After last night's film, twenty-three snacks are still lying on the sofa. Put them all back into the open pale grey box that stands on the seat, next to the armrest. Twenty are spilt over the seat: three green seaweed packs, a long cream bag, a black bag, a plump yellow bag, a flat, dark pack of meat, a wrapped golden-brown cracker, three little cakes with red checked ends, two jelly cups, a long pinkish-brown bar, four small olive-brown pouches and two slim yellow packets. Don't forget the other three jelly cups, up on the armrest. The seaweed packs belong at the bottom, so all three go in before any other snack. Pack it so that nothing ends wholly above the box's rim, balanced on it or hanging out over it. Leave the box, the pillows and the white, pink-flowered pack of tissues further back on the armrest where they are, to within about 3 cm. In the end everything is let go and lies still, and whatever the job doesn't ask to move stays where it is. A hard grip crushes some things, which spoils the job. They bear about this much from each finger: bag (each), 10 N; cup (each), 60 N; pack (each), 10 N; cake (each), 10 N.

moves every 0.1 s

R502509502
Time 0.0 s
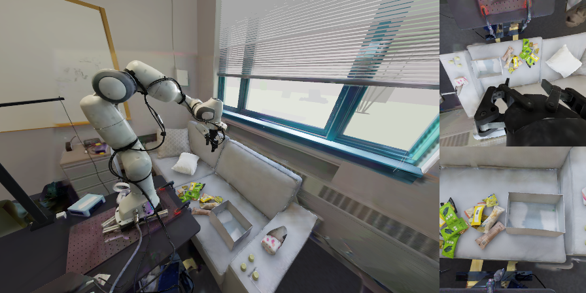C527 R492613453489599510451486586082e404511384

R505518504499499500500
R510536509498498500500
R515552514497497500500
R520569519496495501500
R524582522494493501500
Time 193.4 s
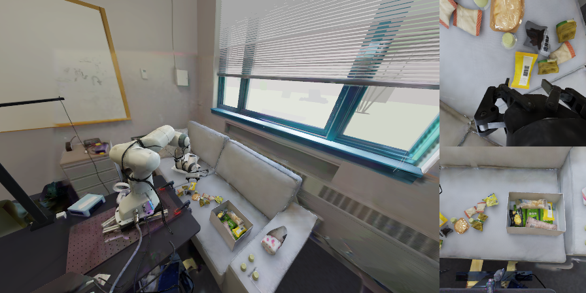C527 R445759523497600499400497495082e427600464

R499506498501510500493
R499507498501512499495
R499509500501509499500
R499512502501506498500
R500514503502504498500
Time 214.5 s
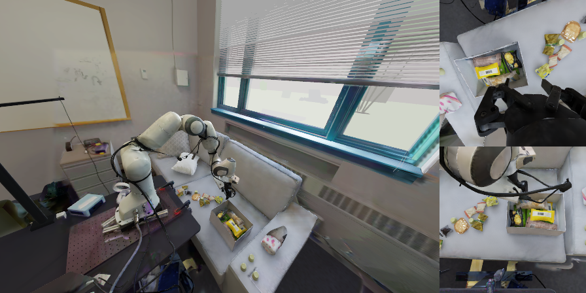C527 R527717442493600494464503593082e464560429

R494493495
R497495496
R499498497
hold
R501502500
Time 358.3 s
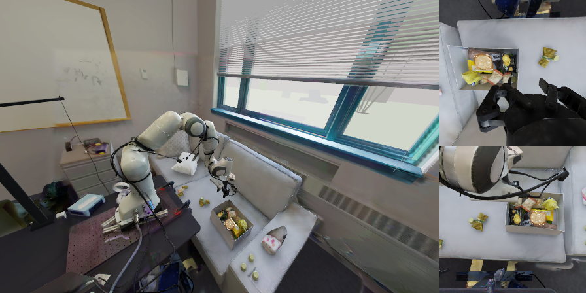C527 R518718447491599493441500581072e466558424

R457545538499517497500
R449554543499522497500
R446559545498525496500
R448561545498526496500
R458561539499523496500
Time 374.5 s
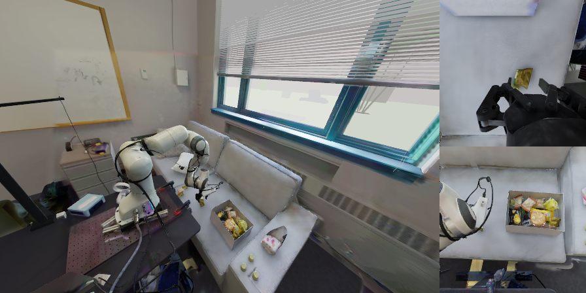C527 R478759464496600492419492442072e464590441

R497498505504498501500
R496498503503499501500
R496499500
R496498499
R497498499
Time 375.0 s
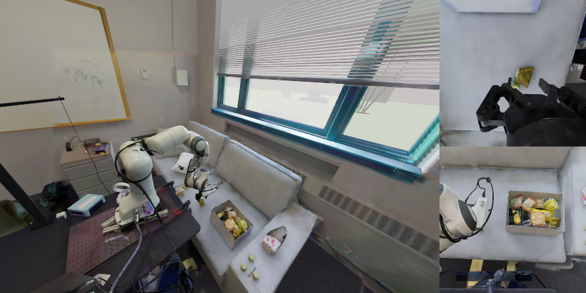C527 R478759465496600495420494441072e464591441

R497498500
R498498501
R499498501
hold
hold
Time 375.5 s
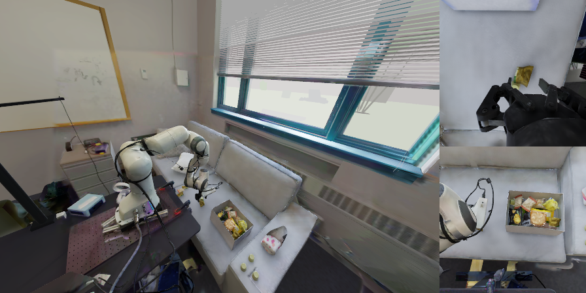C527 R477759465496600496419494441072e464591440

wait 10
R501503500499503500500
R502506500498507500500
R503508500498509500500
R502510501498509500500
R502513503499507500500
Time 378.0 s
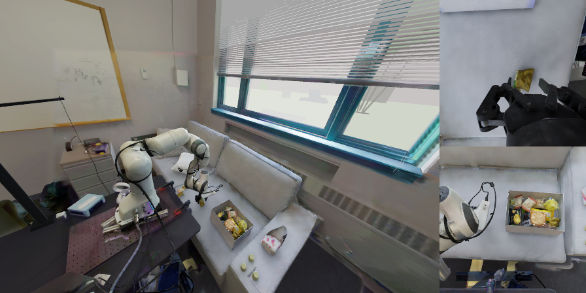C527 R477764463495600494416492446072e465596440

R501520504500503499500
R501519504500503499500
R501518504500503499500
R502516504500503499500
R502514505500503499500
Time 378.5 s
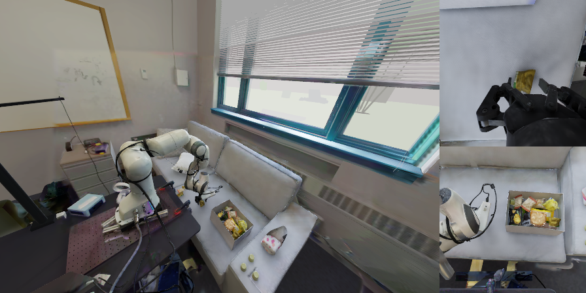C527 R477767463495600494416492446072e465598440

R502513505500503499500
R502512504500503499500
R501511504500503499500
R501511504
R500510504
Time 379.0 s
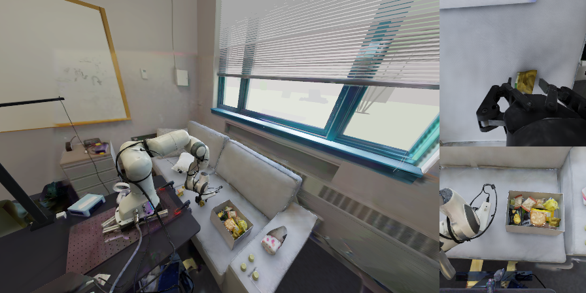C527 R478768464495600495416493447072e464600440

R500507503
R500504502
hold
hold
R502498499
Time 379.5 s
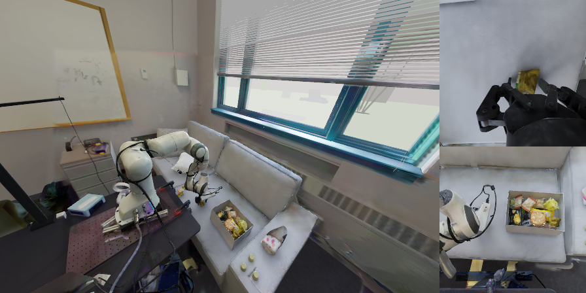C527 R477770465495600495415493448072e464602440

R501498498
R501498497
R501498497
R501498497
R500498498
R499498499
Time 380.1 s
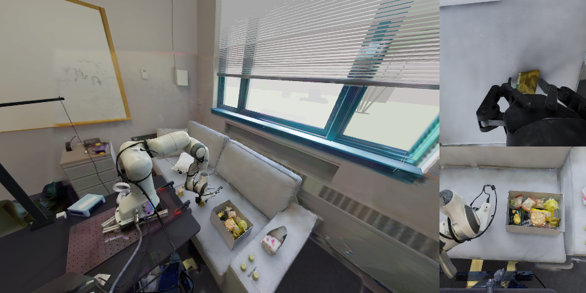C527 R478770465496600495415493448072e464602440

R499498499
R499498499
R499498499
R499498499
R499498499
R499498500
R500498500
R500498500500500500460
R500498500500500500460
R500499500500500500460
R500500500500500500460
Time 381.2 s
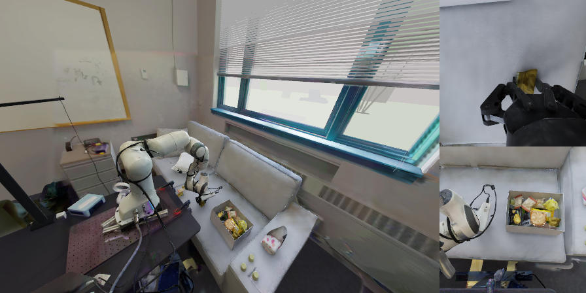C527 R478770464495600494415493448049e464601440

R500501500500500500465
R500501500500500500471
R500501500500500500471
R500501500500500500471
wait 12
R500494501
R500487501
R501473501
R501459501
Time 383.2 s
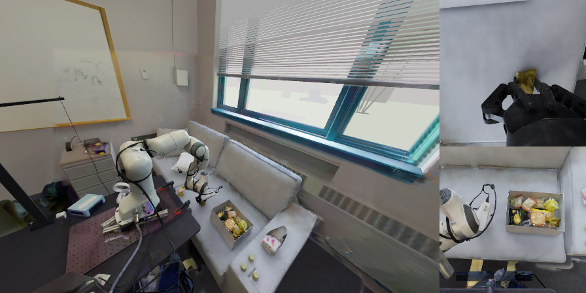C527 R478769464495600494415493448046e464600440

R502441499500503500490
R502428497500507500490
R509416489500513499490
R515409480500518499490
R529416465500523499490
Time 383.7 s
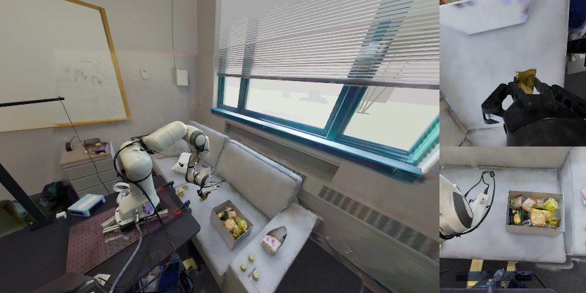C527 R483746464498600496409496459046e464579438

R540424452501526499490
R550445441501528499490
R556462436502529499490
R557478437502528500490
R556488442502526500490
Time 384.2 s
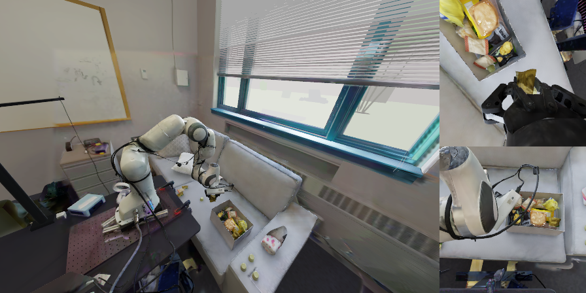C527 R504730442500600497400500493046e471564421

R551497451503522500490
R550503460503518500490
R540518473503513500490
R532533483503508501490
R520544494503504501490
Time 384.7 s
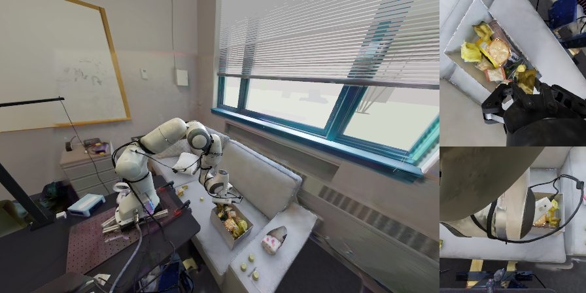C527 R519732425500600497401501514046e477567408

R511550502
R507546506
R507541508
R509531508503498499490
R510523507503498498490
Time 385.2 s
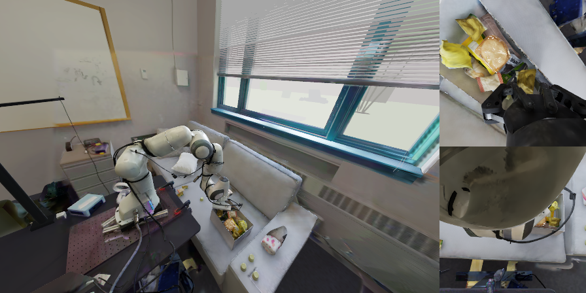C527 R519745424498600497401499516046e481579407

R510515507503498498490
R509509507503498498490
R508505506503498498490
R507503506503498498490
R506502506503499499490
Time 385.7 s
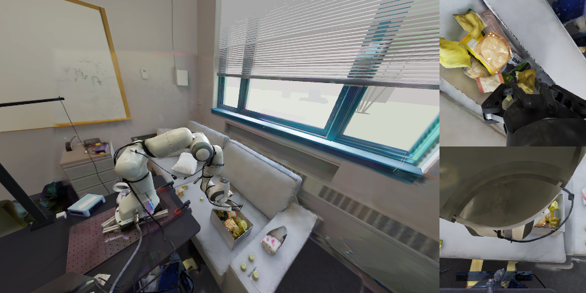C527 R521748425499600498401499515046e481582407

R505502505
R503502503
R502502501
hold
hold
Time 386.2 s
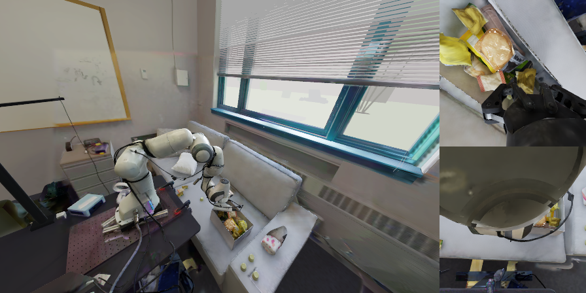C527 R522749426500600500401500515046e481584406

hold
hold
hold
hold
R499499500499500500514
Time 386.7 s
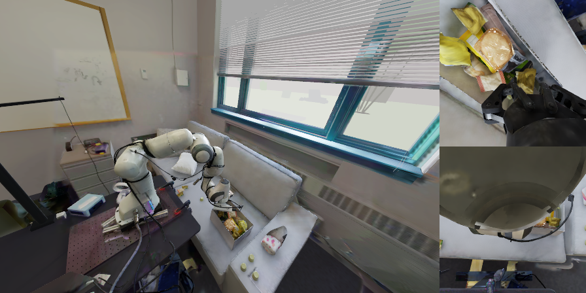C527 R522749426499600500401499515046e482584406

R499499500499500500508
R500491500499500500508
R500483500
R499468502
R496454504
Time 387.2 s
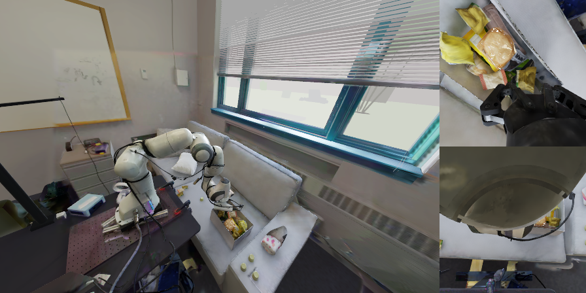C527 R523746427501600501401500515053e481581407

R488439515497507502529
R481429525495514504529
R474429535493522506526
R469432542492526507518
R469441538492523506510
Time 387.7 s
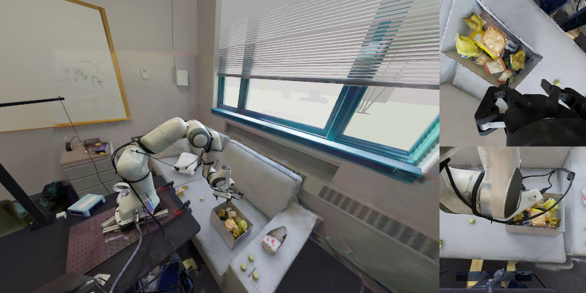C527 R522728438498600499405499530081e475566412

R472451531492520506500
R477463517494515504500
R483473506495511503500
R488482496495508502500
R491489491496506502500
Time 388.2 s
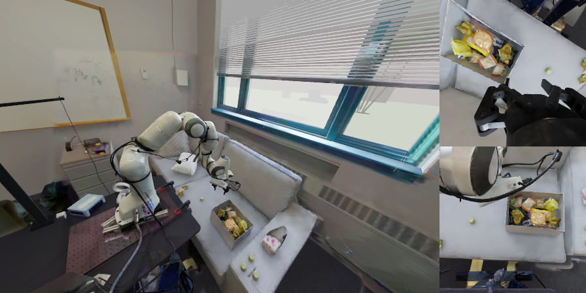C527 R516716450493600495411496545082e468556419

R493492490496504501500
R493492491496503501500
R493492492497503501500
R493492492497503501500
R494492494497502501500
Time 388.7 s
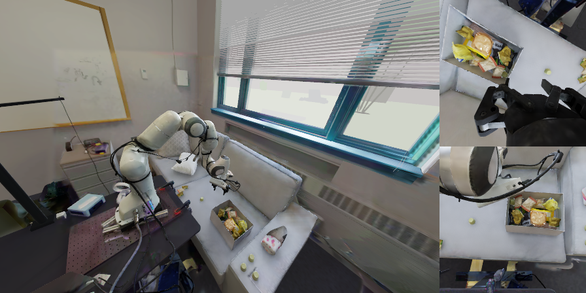C527 R515716449492600494412496547082e467555419

R496494495
R498496498
hold
hold
R501502500
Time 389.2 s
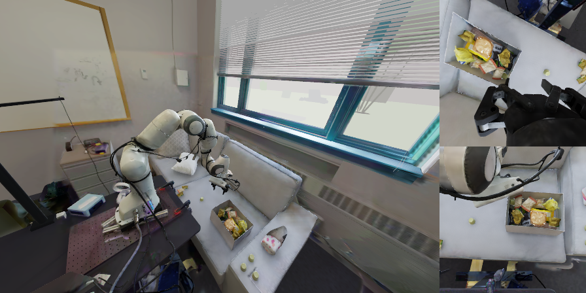C527 R514714448492599492412497548082e466553420

R501502500
R501502500
R501502501
R501502501
R501502501
R501502501
R501502501
R501502501
R501502501
R501502501
R501502501
R501502501
R502501501
R502501501
R502501501
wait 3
R494504504501501500472
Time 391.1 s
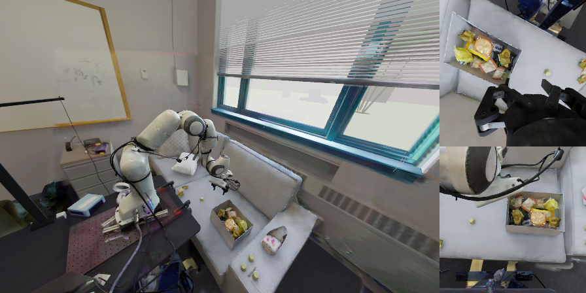C527 R514715448492599492412497548082e466554420

R489509508501501499472
R477518517501502499475
R467526524502504498484
R454535533502507497492
R445541538503509496500
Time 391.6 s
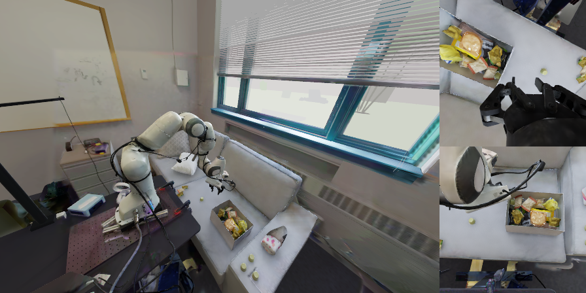C527 R507721454492599493413496549054e466558424

R440545540503510495500
R440546540503511494500
R444547537503511494500
R449548534503511494500
R461549527502509495500
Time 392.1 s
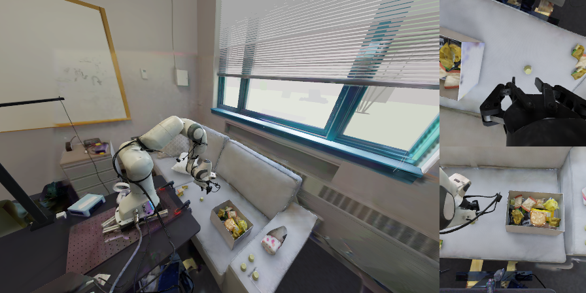C527 R481740472496600499419497558054e459572442

R473551522502507495500
R487548515501505496500
R497545509501504496500
R504536505500504497500
R507528503500503497500
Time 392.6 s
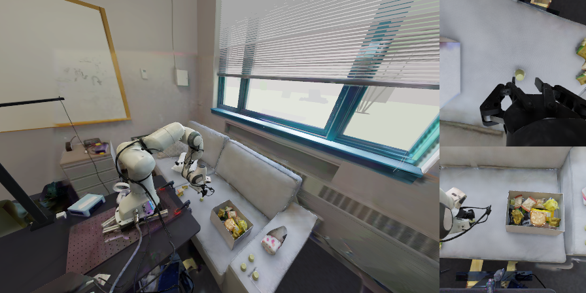C527 R473755477497600500420498561054e454587449

R508517502500503497500
R508508501500502497500
R506503501500502497500
R506500500500502497500
R505499500500502497500
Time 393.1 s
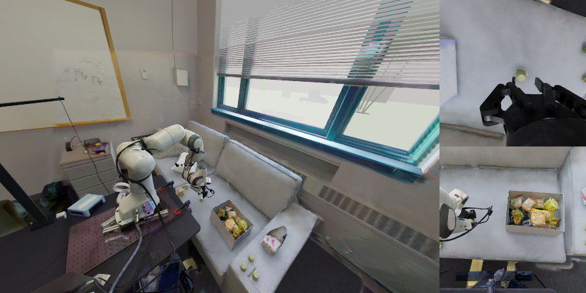C527 R474759477497600500421498561054e455592450

R504499499500502498500
R503499499
hold
hold
hold
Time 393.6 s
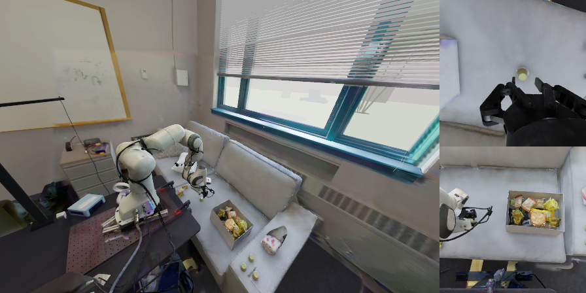C527 R475759477499600500422499562054e454592450

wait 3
R501502499
R503504499
R505506499
R504506500
R504508501
R503510502
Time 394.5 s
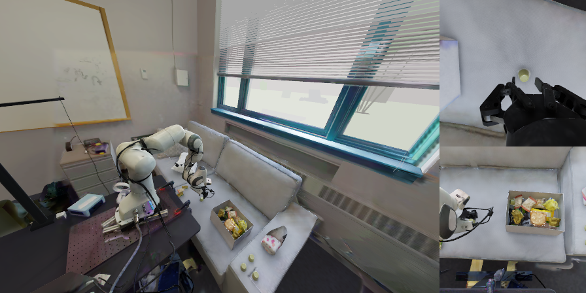C527 R476760476499600500422500562054e454593450

R503511502
R502512503
R502512503
R503512503
R503512503
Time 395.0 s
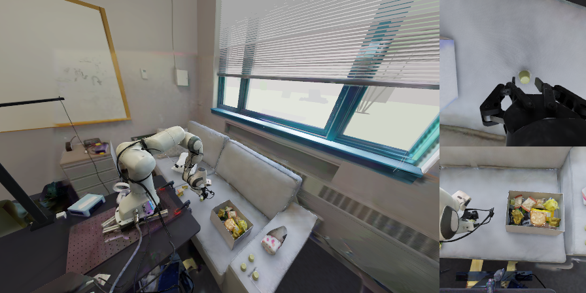C527 R476763476499600500422500562054e454596450

R503512503
R503513503
R502513503
R502512503
R502512503
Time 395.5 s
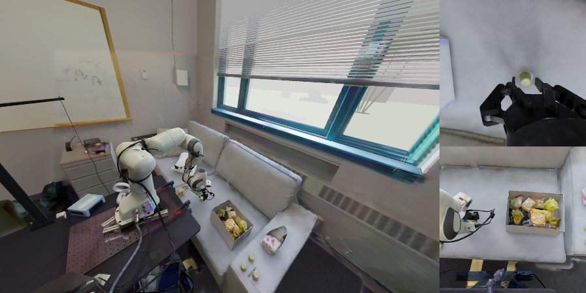C527 R476767476500600500422500562054e453600450

R502510503
R503510503
R503507503
R502505503
R502503502
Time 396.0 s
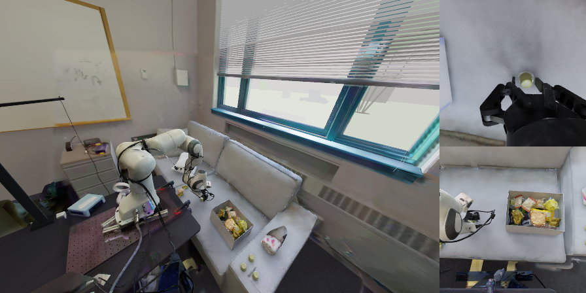C527 R476769476500600500422500562054e453602450

R502502502
R502502502
R502502502
R502502501
R501502500
hold
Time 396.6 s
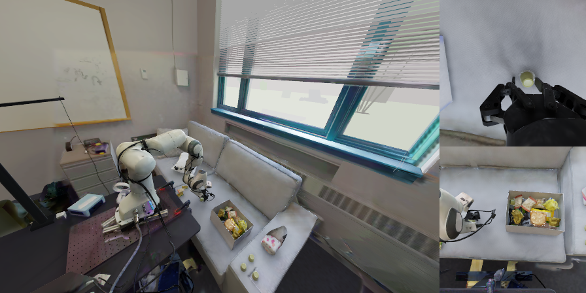C527 R477769477500600500422500563054e454602450

hold
R497500501
R497499502
R497499501
hold
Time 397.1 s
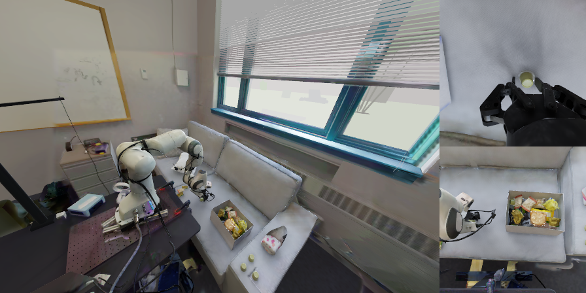C527 R477770477499600500422499563054e454603449

hold
R500499499500500500460
R500499499500500499460
R500499500500500499462
R500499500500500499471
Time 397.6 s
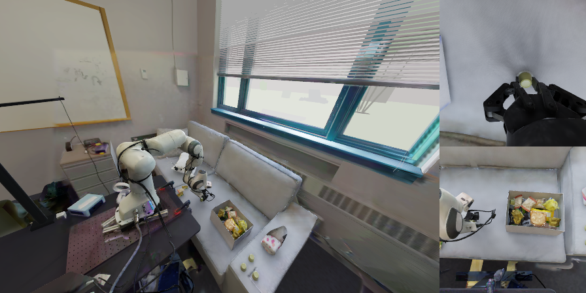C527 R477770477499600500422499562036e454602449

R500499500500500499477
R500499500500500499477
R500499500500500499477
hold
R500492499
R500484499
R500469499
R500455499
R503438496499505500490
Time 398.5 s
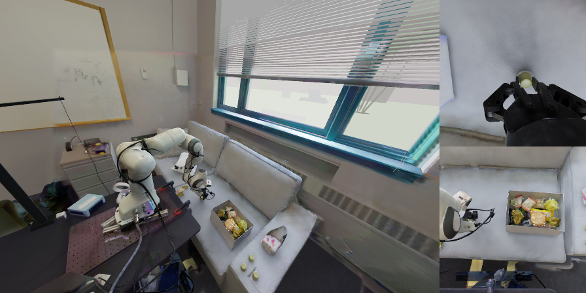C527 R477764478500600501422499562036e454597449

R504425493499510500490
R513415482499518500490
R520409472499523501490
R535418455498529502490
R545429443498533502490
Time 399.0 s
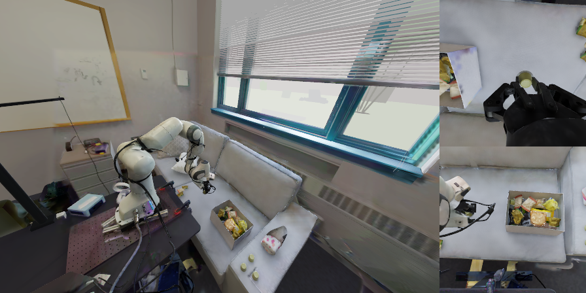C527 R486739473502600502437500578036e456574445

R555450434498536503490
R560468431499538503490
R562483433500538503490
R563492435500538502490
R563496441500536502490
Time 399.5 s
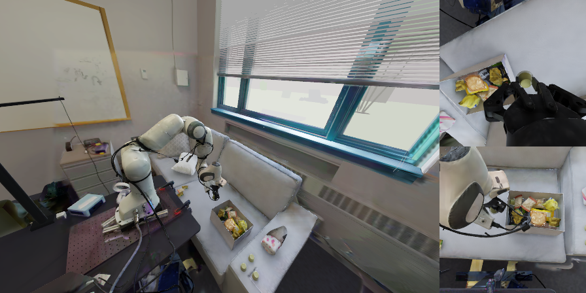C527 R510729446501600500477501597036e466564429

R564498446500534502490
R562501453501529501490
R560505457501525501490
R549520466501520501490
R541534473501515501490
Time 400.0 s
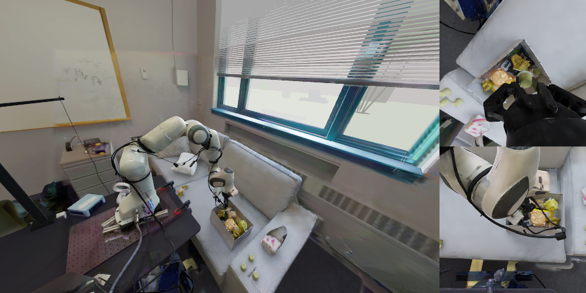C527 R530728427501600500507500600036e473567419

R527545485501510501490
R517552494500507501490
R510549500500505501490
R508544504501504501490
R508533505501504500490
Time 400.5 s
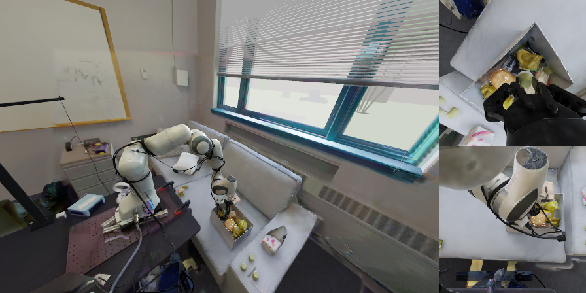C527 R534743423500600499512501599036e478580417

R509525505501503500490
R508516505502503500490
R507510505502503500490
R506506504502504500490
R505504504502504500490
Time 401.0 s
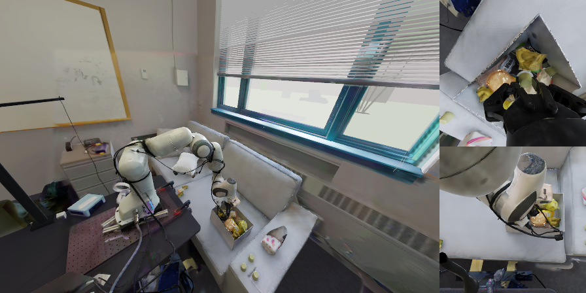C527 R535747423500600499512501599036e478586417

R505503503501504500490
R504503503501503500490
R503503502
R501503502
R500502501
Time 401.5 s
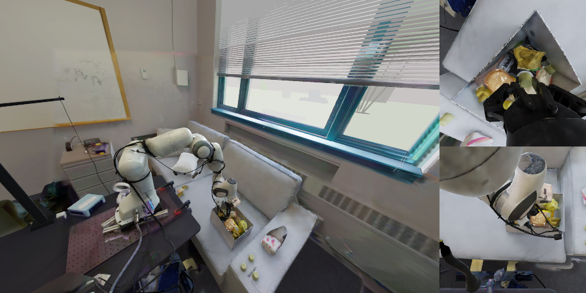C527 R536748424501600499514500599036e478587417

hold
hold
R500499500500500500514
R500499500500500500508
R499492500500500500508
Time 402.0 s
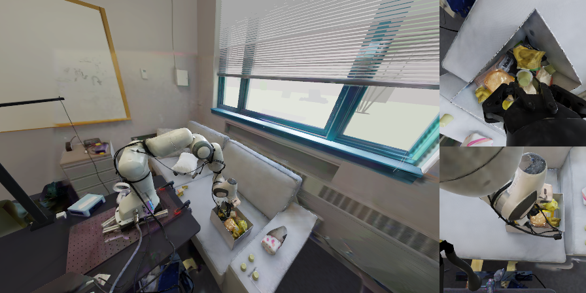C527 R536748424500600500515500599043e478587417

R499484500
R500471502
R500457505
R500446518499493502539
R500439529498487504539
